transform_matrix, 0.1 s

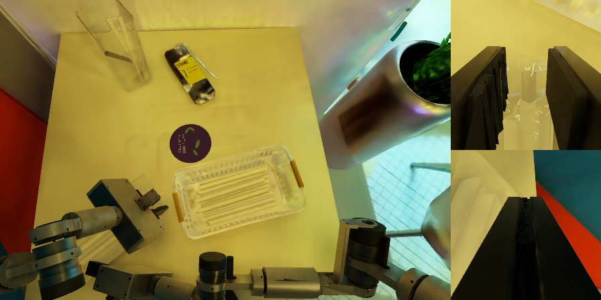R 162 233 65, 24 88 -41, 11 40 91, 0. L 289 88 77, 21 -31 -93, -82 -58 1, 22. Camera 190 -35 750, 32 -8 -94, -9 -99 5
right matrix: -0.964 0.109 0.244 0.162 0.267 0.395 0.879 0.233 0.000 0.912 -0.410 0.065; gripper: 0.000
left matrix: 0.537 -0.817 0.210 0.289 -0.754 -0.576 -0.315 0.088 0.378 0.010 -0.926 0.077; gripper: 0.022

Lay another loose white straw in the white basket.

right matrix: -0.962 0.121 0.246 0.163 0.274 0.411 0.869 0.231 0.004 0.903 -0.429 0.063
left matrix: 0.533 -0.820 0.210 0.286 -0.757 -0.573 -0.314 0.088 0.378 0.009 -0.926 0.058
